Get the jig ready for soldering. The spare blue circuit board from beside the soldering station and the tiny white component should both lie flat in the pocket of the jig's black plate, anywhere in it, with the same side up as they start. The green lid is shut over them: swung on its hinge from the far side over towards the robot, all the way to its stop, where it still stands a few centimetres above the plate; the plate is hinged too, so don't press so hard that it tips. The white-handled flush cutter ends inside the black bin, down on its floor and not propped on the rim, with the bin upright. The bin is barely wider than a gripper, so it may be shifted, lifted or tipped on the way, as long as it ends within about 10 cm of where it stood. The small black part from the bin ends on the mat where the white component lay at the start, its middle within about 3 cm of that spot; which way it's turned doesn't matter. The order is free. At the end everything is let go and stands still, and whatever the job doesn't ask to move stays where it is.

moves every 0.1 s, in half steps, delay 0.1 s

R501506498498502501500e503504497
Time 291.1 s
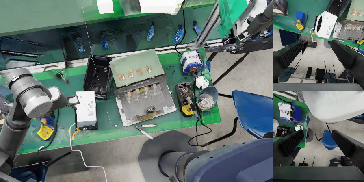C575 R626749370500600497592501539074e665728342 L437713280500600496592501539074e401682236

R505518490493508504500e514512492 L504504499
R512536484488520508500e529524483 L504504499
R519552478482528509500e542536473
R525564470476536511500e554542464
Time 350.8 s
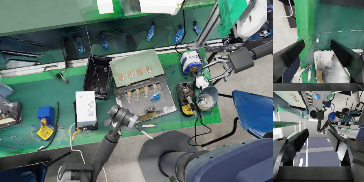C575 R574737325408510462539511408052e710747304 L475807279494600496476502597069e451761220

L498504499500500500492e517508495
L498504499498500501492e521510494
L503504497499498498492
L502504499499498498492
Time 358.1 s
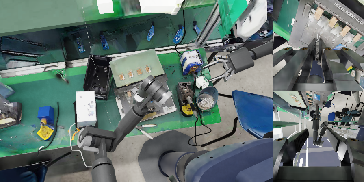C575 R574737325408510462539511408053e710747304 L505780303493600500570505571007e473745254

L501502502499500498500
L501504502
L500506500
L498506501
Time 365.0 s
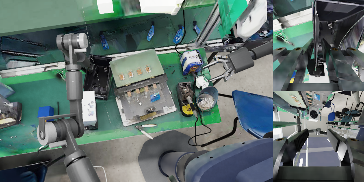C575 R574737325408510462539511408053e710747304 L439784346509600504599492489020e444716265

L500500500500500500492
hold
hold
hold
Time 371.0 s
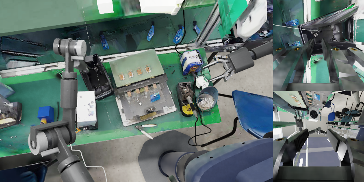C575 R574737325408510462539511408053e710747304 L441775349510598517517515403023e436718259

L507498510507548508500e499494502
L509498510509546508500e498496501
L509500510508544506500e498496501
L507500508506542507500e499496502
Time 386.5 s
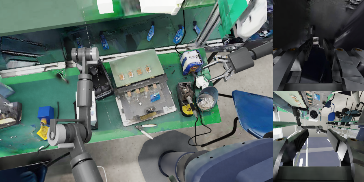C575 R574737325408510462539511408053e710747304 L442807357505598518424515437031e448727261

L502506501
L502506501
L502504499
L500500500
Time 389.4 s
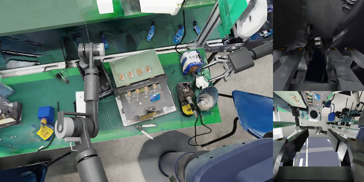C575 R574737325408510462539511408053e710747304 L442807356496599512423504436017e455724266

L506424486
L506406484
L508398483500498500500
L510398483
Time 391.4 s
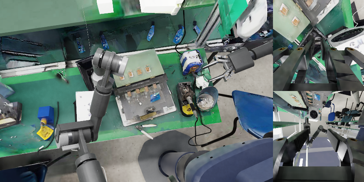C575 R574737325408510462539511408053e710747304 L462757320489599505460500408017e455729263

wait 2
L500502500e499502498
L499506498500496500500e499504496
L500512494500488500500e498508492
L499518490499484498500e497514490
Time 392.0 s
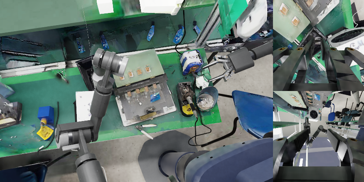C575 R574737325408510462539511408053e710747304 L462758320489599505463500407017e455729262

L501524487501480498500e496518487
L502530485501474498500e497522482
L501534481499472498500e496524480
L502538477499468498500e496526478
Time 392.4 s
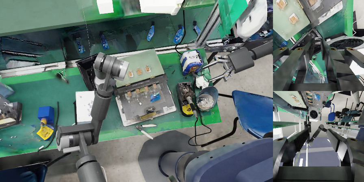C575 R574737325408510462539511408053e710747304 L463763318490599504479502402017e455733260

L501540475499466498500e495528476
L502546470498462499500e494530473
L503546468498460499500e496530472
L505548467499460498500e495532468
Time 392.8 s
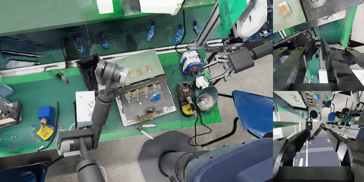C575 R574737325408510462539511408053e710747304 L464771312491600501508501400017e455739255

L506550465499458498500e496534466
L503550462498456499500e496532466
L507550458498454499500e496532464
L509550458496456499500e496530464
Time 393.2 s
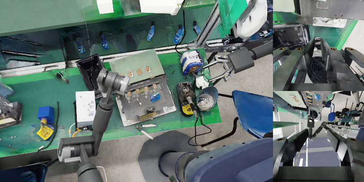C575 R574737325408510462539511408053e710747304 L466781305492600498541501409017e454745248

L508550456496456499500e498530463
L508546456496456501500e497530461
L510546455496458501500e497528461
L511542457496460501500e497526461
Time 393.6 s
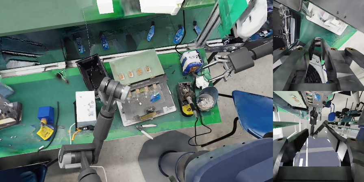C575 R574737325408510462539511408053e710747304 L468791297494600493569499428017e454751240

L508540456496460501500e499524461
L509538458496462501500e499524461
L509536460496466501500e498520465
L508532462496468501500e499518467
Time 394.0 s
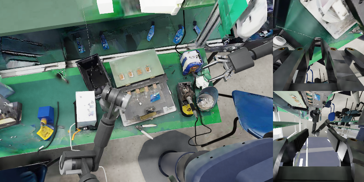C575 R574737325408510462539511408053e710747304 L470799289496599490588498452017e454756233

L506528465496472501500e500516471
L508524469497476503500e499514473
L507520473497478503500e498510478
L504516478498484501500e499508482
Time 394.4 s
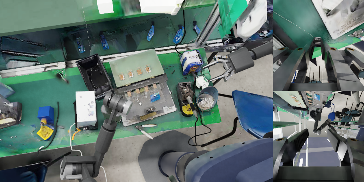C575 R574737325408510462539511408053e710747304 L472804282497599487596499472017e453759228

L501512483498488501500e500506485
L502506491498494501500e500504492
L501502496e499502496
hold
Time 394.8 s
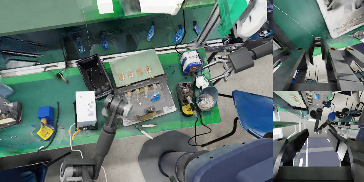C575 R574737325408510462539511408053e710747304 L473806280498599486598499478017e453760226

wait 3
L498502501
L498504501
L500504500
L500504500
L498506501
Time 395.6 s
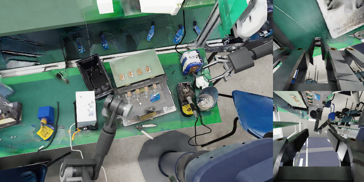C575 R574737325408510462539511408053e710747304 L473806279498599486598499479017e453760225

L498506501
L499504498e513508494
L500504500500498500500e515508494
L504506501
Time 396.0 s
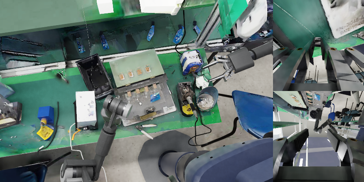C575 R574737325408510462539511408053e710747304 L472808279497599486598500479017e454761224

L502504501
L502504499
L502504499
L500504500
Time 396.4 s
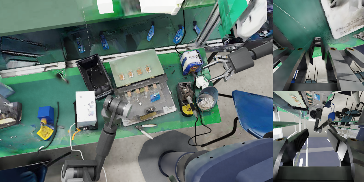C575 R574737325408510462539511408053e710747304 L472808279498599486598499480017e455761224

L500504500
L500504500e513506496
L500506500e515506496
L500500500
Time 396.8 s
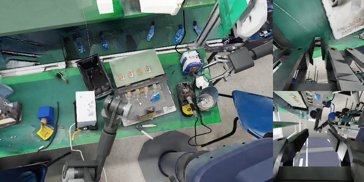C575 R574737325408510462539511408053e710747304 L472809279498599486598499480017e455762223

L500500500
hold
hold
L500500500500500500514
L500500500500500500512
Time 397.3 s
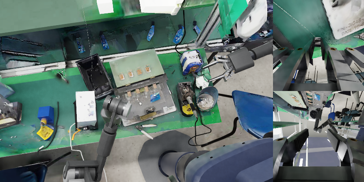C575 R574737325408510462539511408053e710747304 L472809279498599486598499480018e456762223

L502502499500500500509
hold
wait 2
L500488500
L500478500
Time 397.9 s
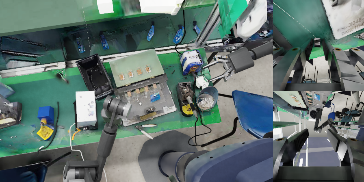C575 R574737325408510462539511408053e710747304 L472809279498599485598499480027e457762223

L509464489498494501500
L517452472496490501500
L540446466494484502500
L556446465490478503500
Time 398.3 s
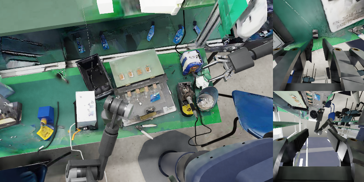C575 R574737325408510462539511408053e710747304 L474801274497598482599500486027e460762226

L558456479492484502500
L553468495496488501500
L529482500498494501500
L511494503
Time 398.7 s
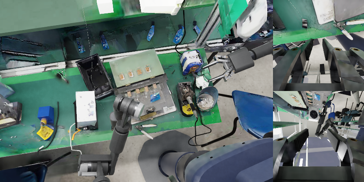C575 R574737325408510462539511408053e710747304 L484793269498597477600502498027e471762231

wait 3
L502500499e500500500
L504502501501494502500e500500500
L509506504501488504500e501502498
L514508504504484505500e501502498
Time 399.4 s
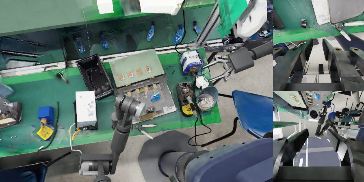C575 R574737325408510462539511408053e710747304 L485793270498597477600503502027e472762231

L518510503504480507500e501504496
L520512503504476507500e500504494
L524514503506474507500e502504493
L526514505506472507500e502504493
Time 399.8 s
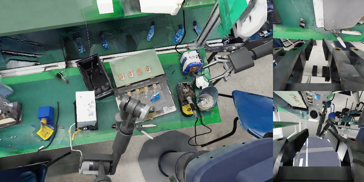C575 R574737325408510462539511408053e710747304 L489795271496598480598508520027e472762231

L530516502506470507500e502504493
L534518501507468508500e502504493
L533518499506468507500e502504493
L535518498506468505500e502504493
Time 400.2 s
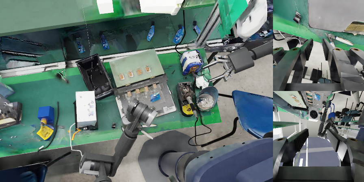C575 R574737325408510462539511408053e710747304 L495798272495599484589511544027e472763229

L534518496506468505500e500504494
L534516494506468505500e500504494
L531516493506470505500e502504493
L529514494503472503500e502504493
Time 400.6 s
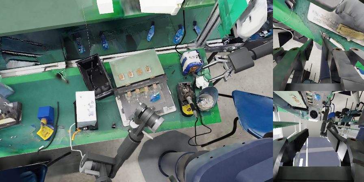C575 R574737325408510462539511408053e710747304 L502802272495599488574511566027e472764228

L529512492502476501500e501502496
L525512493502480501500e501502496
L519510494502484501500e501502496
L513508496502488501500e499502496
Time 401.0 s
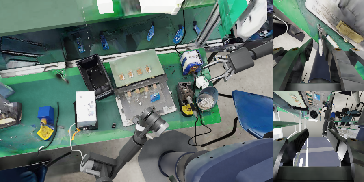C575 R574737325408510462539511408053e710747304 L508805271496599490561511579027e472764227

L509504495500494500500e499502498
L503502497e499500498
hold
hold
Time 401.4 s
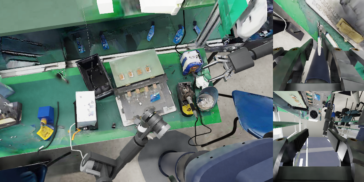C575 R574737325408510462539511408053e710747304 L510805271496599490558510581027e473765226

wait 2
L502502499
hold
L502502499500498500500
L504504499e516506489
L504504499e519508488
L506504498
L504504499
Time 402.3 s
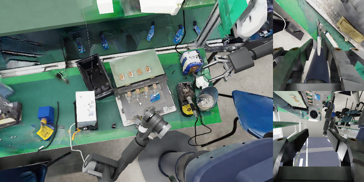C575 R574737325408510462539511408053e710747304 L510806270496599490557510581027e475765225

L504504499502498499500
L504504499
L502504499
L502504499e515504494
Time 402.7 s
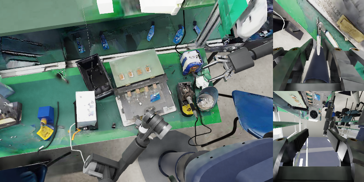C575 R574737325408510462539511408053e710747304 L511807270497600491557509582027e475766224

L502504499e515504494
L506506498
L504504499
L502504499501498502500
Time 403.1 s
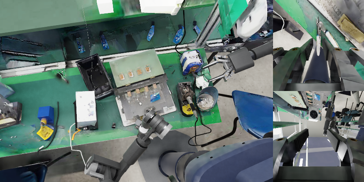C575 R574737325408510462539511408053e710747304 L511808270497600491556509582027e477766223

L502504499
L504504499
L502504499
hold
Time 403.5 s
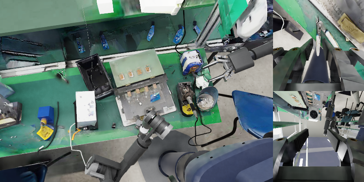C575 R574737325408510462539511408053e710747304 L512808270496600491556510582027e477767223

L500504500
L500504500
L500504500
L500506500
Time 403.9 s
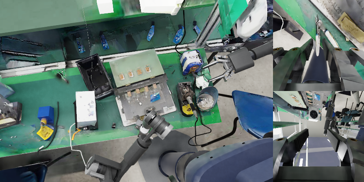C575 R574737325408510462539511408053e710747304 L512809270496600491556509582027e477767223

L499506498
L499504498
L500504500
L500504500
